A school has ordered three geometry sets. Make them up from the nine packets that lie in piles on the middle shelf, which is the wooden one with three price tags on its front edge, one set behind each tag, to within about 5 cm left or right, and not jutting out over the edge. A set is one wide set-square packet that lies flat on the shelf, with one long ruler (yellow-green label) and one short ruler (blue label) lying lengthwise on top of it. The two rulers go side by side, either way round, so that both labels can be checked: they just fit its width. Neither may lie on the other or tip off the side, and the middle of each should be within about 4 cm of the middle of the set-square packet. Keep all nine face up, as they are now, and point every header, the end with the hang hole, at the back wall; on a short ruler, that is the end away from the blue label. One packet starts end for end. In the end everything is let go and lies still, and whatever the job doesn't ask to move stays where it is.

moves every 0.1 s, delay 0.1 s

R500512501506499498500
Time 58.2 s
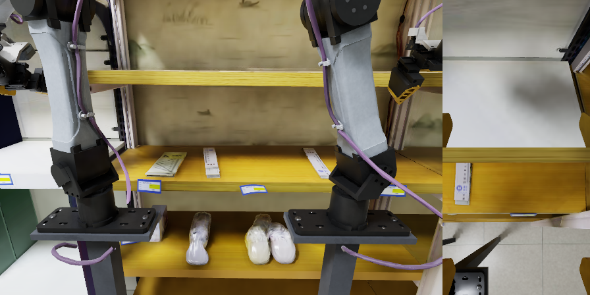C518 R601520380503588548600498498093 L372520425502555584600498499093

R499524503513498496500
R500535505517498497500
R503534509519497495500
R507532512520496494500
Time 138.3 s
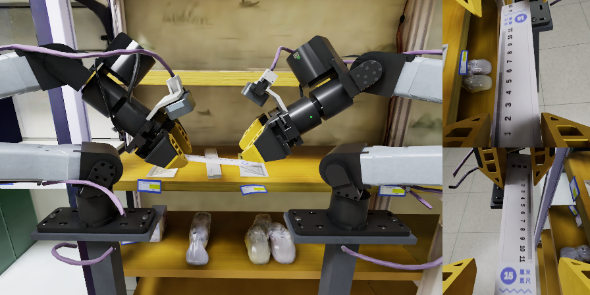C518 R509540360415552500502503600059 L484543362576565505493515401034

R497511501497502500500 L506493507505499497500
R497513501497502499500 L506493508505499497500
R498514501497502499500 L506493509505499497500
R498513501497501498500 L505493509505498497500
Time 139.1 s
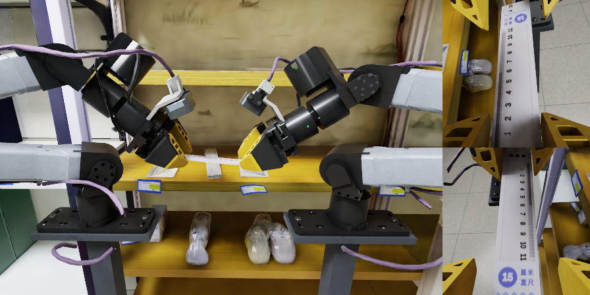C518 R509544360415553500503505600059 L484543362576565505493515401034

R499510499497500497470 L506493508505499497500
R499509499497500497484 L506493508505499497500
R499509500497501498500 L506493508505499497500
R499509500497501498500 L506493508505499497500
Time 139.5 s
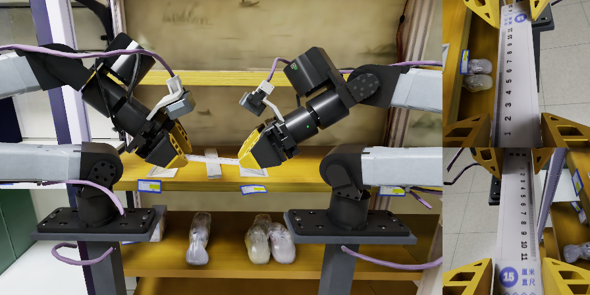C518 R509544360415553500503505600034 L484543362576565505493515401034

R499509500497501497500 L505494508505499497500
R499509500497501497506 L506493507505499497500
R499509500497501497500 L506493507505499497500
R499509500497501498500 L505494508505499497500
R499509500497501498500 L505494508505498497500
R499509500497501497500 L505493508505499497500
R499509500497501498500 L506493508505499497500
R499509500497501498500 L505493508505498497500
R499509500497501497500 L506493507505499497500
R499509500497501497500 L505493508505499497500
R499509500497501498500 L505493508505498497500
R499509500497501498500 L505494508504498497500
R499509500497501498500 L506493508504499497500
R499509500497501498500 L505494508504498497500
R499509500497501498500 L506493507504499497500
R499508500497501497500 L506493507504499496500
R500507499497501497500 L507492507504499496500
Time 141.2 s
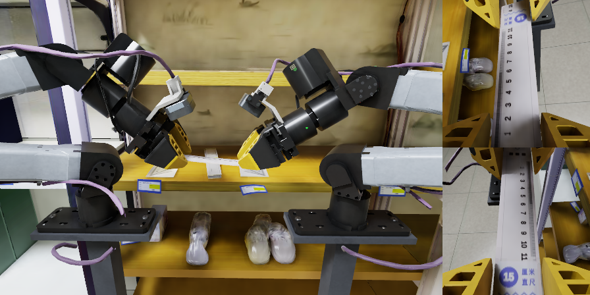C518 R508545360415553500503505600034 L483544362575566505494515401034

R501506500497501497500 L507492507504499496500
R501505500497501498500 L508491507505499495500
R501505499497501498500 L508491507505499495500
R501505498497500498500 L508491508505499495500
R501505499497500498500 L508491508505499495500
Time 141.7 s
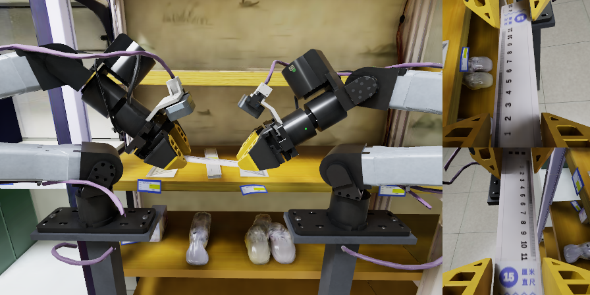C518 R508545360415553500503505600034 L483544362575566505494515401034

R501505499497501498500 L508491508504499495500
R501505498497500498500 L508491507504499495500
R501505499497500498500 L508491507504499495500
R501504499497501498500 L508491507504499495500
R501504498497500498500 L508491507504499495500
R501504498497500498500 L508491507505500495500
R501504499497501498500 L508491507505500495523
R501504499497500498500 L508491507504499495523
R501504499 L507492506504499496515
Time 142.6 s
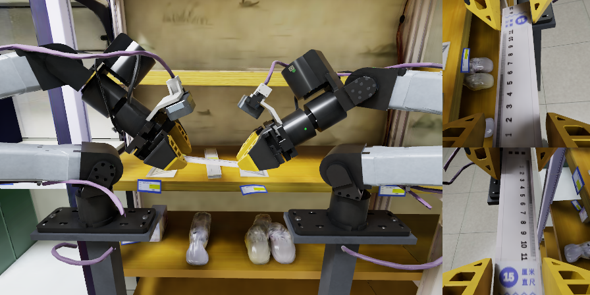C518 R508545360415553500504506600034 L484544363575565506494516402048

R501503499 L505494505503499497500
R501502498 L505495506503499497500
R501501498 L504495506503499497500
L504495505503499497500
L504495504503499497500
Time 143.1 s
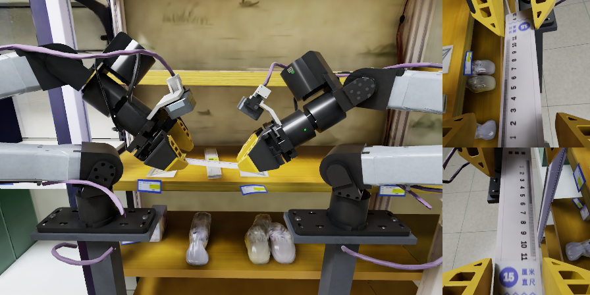C518 R508546360416554500504507600034 L484543363576564506494517402056

L503489504502499497500
R501501498 L501483505502499497500
R501501498 L500477505502499497500
R501501498 L499475503
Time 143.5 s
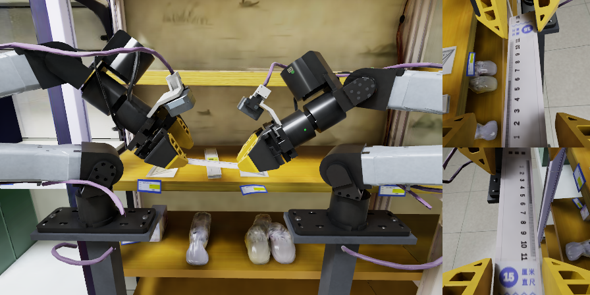C518 R508546360416554500504507600034 L484541364577563508496518402056

L496482500499501500500
L493489500497500501500
R505503506500506499500 L492493500496500501500
R509504514500513498500 L492494498495501500500
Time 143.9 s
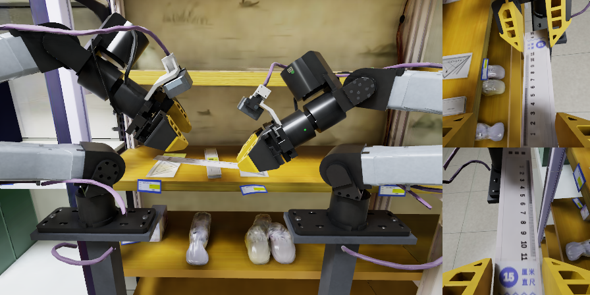C518 R508546360416554500504507600034 L483534366578561512500519402056

R509503525501521500500 L493495496495503500500
R508502533503526500500 L494495494495504500500
R508508538502528498500 L496497492495506500500
R508510542501530496500 L498497491495506499500
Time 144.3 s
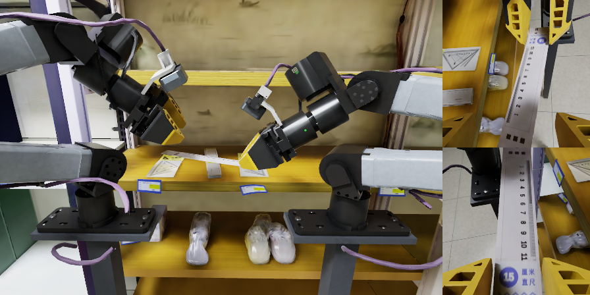C518 R510547365417555512520508598034 L481533369578561514505516401056

R507508543502530498500 L498498492495505499500
R505504544504530499500 L498498492496505499500
R505502545505531500500 L499499493496504499500
R506499546506532501500 L500501493496504499500
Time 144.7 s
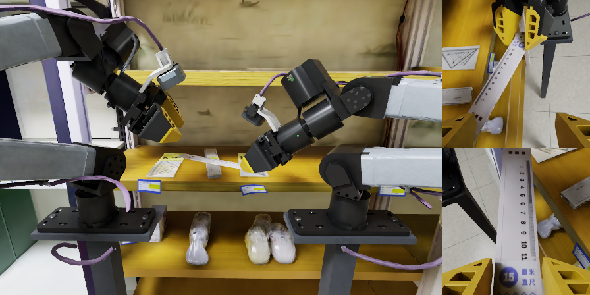C518 R512552374427561531544508589034 L480532370578561513505514401056

R506498546506532502500 L501502493496504499500
R507496546507532502500 L501504494496503499500
R508495545507532502500 L501505495496502500500
R509494544507532503500 L501507495496502500500
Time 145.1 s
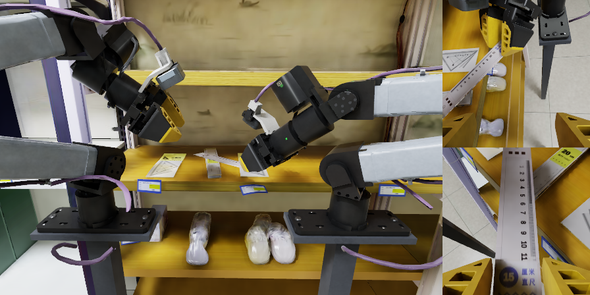C518 R515556384441564549567506574034 L480532370579560512503515401056

R508490540508529504500 L501508496495502500500
R507486535509526506500 L500509497496501500500
R506483532509523506500 L501509496495502500500
R506482531509521506500 L501508496495501501500
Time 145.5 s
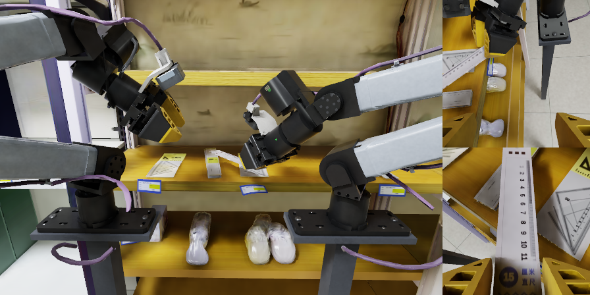C518 R517558392455565561582503557034 L480532370579560511502515401056

R507483534509524505500 L501507496495501500500
R507481538509528506500 L500507496495501500500
R509483541509531505500 L500507497496501500500
R509481543510533506500 L500507496495501501500
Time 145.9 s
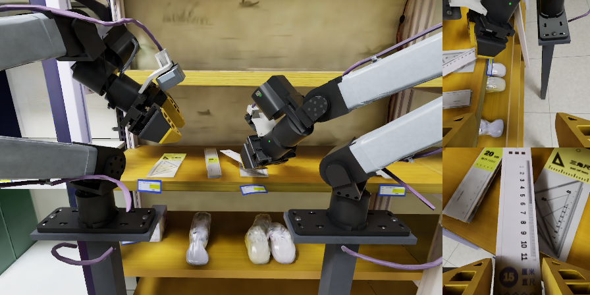C518 R519561398469567568591501541034 L480532370579560511502515401056

R508480544511533507500 L501507496495501501500
R508481544512533507500 L501507496495501501500
R509487537511528506500 L500508497495501501500
R508490531511522505500 L500508498495500501500
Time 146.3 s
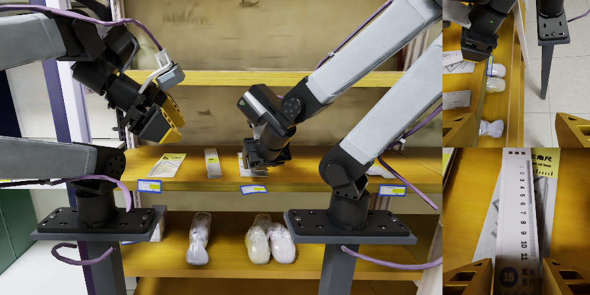C518 R523565406491569572599498515034 L480532369579560511502515401056

R507491525511516504500 L500507497495500501500
R505492522510513503500 L500507497496500501500
R503490518510510503500 L500507497496500501500
R504492514509508502500 L500507498496500501500
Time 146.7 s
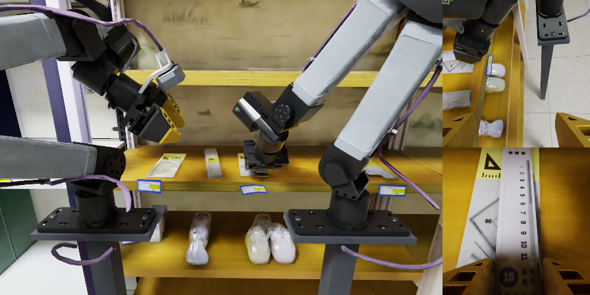C518 R525568411499568574600499502034 L480532369579560510502515401056

R504493511508506501500 L500507498496500501500
R506496509507506500500 L500507498496500501500
R508499506506506498500 L500507498496500501500
R509498506506505498500 L500507498496500501500
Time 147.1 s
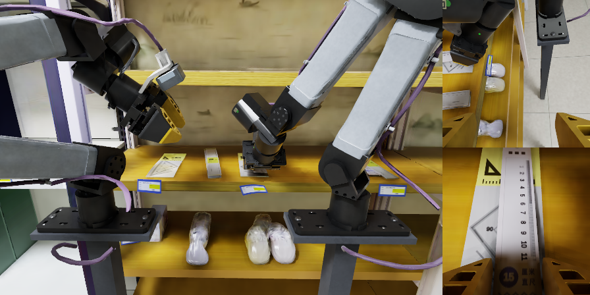C518 R524568412499566575600501501034 L480532369579560510502515401056

R506496504506504499500 L500507498496500501500
R504495502505503499500 L500507498496500501500
R503495503505503498500 L500505499497500500500
R504495503505504498500 L500502499
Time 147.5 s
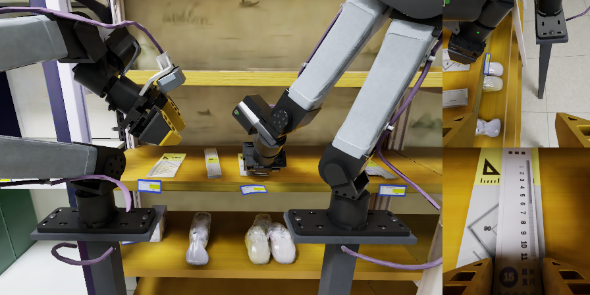C518 R524569413499566576600501500034 L480534369579561509502513401056

R505495503505504498500
R505494503505504498500 L500501498
R505494503505503498500 L500501498
R505495503505503498500 L500501498
R505495503505503498500 L500501498
R505494503504503498500 L500501498
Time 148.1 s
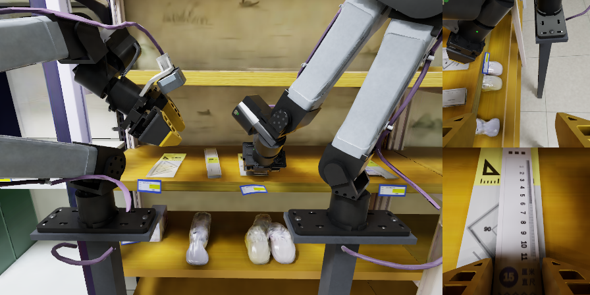C518 R524569413499565576600501500034 L480534369579561509502512401056

R505494503504503498500 L500501498
R505494503504503498500 L500501497
R505494503504503498500 L500501497
R505494503504503498500 L500501497
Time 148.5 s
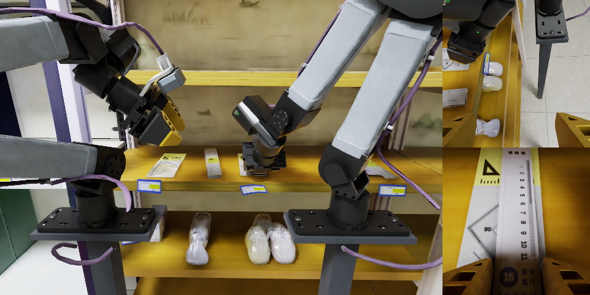C518 R524569413499565576600501500034 L480534369579561509502512401056

R505495503504503498500 L500501497
R505495503504503498500 L500501497
R504496502504503498500 L500501497
R503496502503502499500 L500501497
R502496501503502499500 L500501497
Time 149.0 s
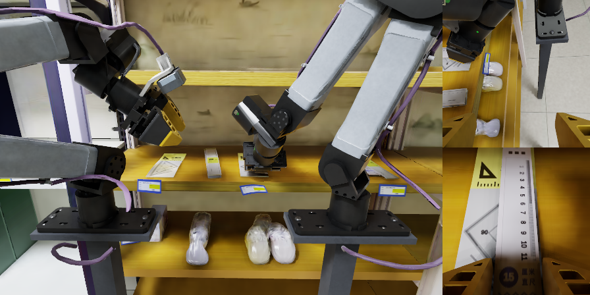C518 R525569413501564577600500499034 L480534369579561509502512401056

R502497501503502499500 L500501498
R502497501503502499500 L500501498
R502497501 L500501498
R502497501 L499501498
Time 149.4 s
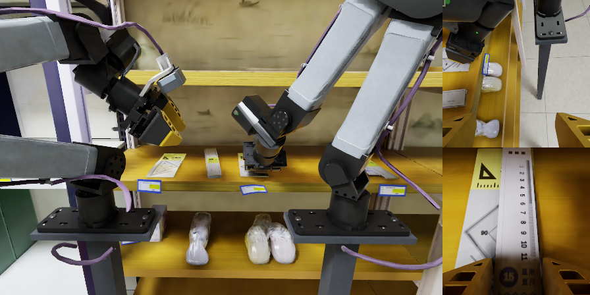C518 R525568413501564577600500498034 L480534369579561509502512401056

R502497501
R502497501 L499501498
R501497501
R502498501
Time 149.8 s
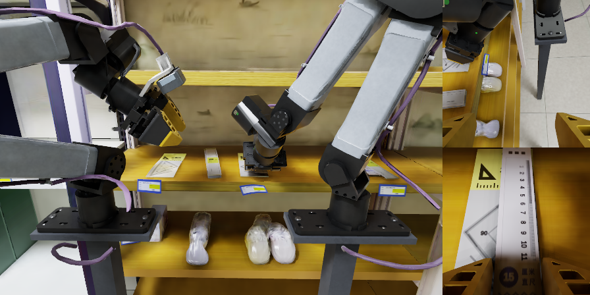C518 R525568413502563577600500498034 L480534369579560508501512401056

R501498501
R501498501
R501498501
R501498501
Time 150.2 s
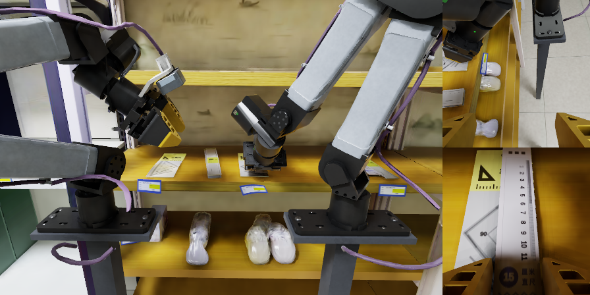C518 R525568413502563578600499498034 L480534369579561508501511401056

R501498501
R501500501
R501502501
R501504501 L502500509501493500500
R501505501 L503501518502485500500
R500502501501500501514 L506502529504478499500
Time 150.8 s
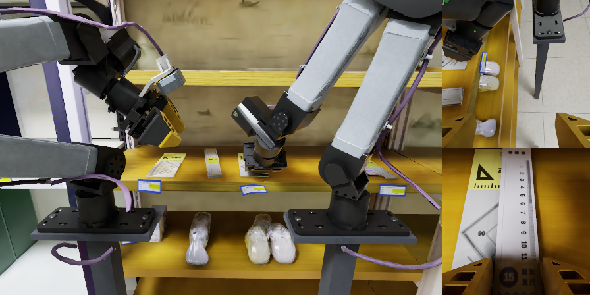C518 R525569413503563578600499497034 L480535368579561507502509400056

R499500501501500501512 L508500541506471498500
R499499501501500501507 L510500551506465498506
L512500555506462498506
R497485503502500502500 L512496554508461497505
